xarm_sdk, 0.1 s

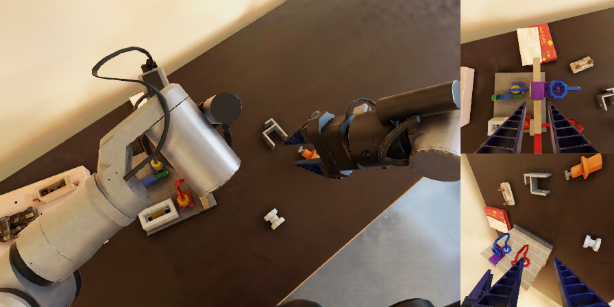R 359 -227 187, 43 38 -82, -83 -20 -52, 45. L 479 -28 208, 50 2 -86, 3 -100 0, 33. Camera 191 -20 810, 32 -14 -94, -39 -92 0
right.set_servo_cartesian([358.6, -226.8, 186.6, -147.5, 13.0, -68.0])
right.set_gripper_position(372)
left.set_servo_cartesian([479.0, -27.7, 208.1, -179.9, -30.3, 1.6])
left.set_gripper_position(275)

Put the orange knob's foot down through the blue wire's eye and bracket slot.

right.set_servo_cartesian([354.4, -249.5, 160.5, -143.8, 2.5, -53.4])
right.set_gripper_position(374)
left.set_servo_cartesian([479.0, -27.7, 208.1, -180.0, -30.4, 1.8])
left.set_gripper_position(280)
